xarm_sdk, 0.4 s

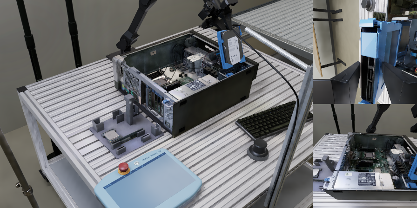R 428 339 317, 73 25 -63, -59 -23 -78, 24. Camera 1538 -273 873, -77 22 -60, 27 96 0
arm.set_servo_cartesian([428.2, 339.0, 317.2, -129.0, -1.0, -70.2])
arm.set_gripper_position(232)

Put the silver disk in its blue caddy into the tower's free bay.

arm.set_servo_cartesian([428.3, 337.7, 306.7, -130.8, -2.1, -70.6])
arm.set_gripper_position(130)
